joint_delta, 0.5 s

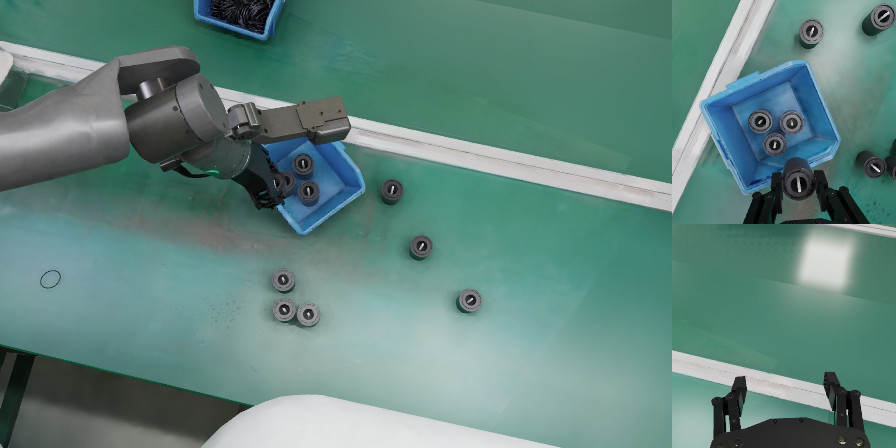R joints -7 18 22 -115 -10 54 48, 460 -339 206, 77 19 -60, 26 -96 3, 72. L joints -87 59 113 -111 -73 51 -6, 367 177 115, 14 -24 -96, -87 -50 0, 30. Camera 126 45 903, 25 5 -97, 21 -98 0

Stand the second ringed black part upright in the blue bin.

R500500500500500500500501 L511475486539469499523493
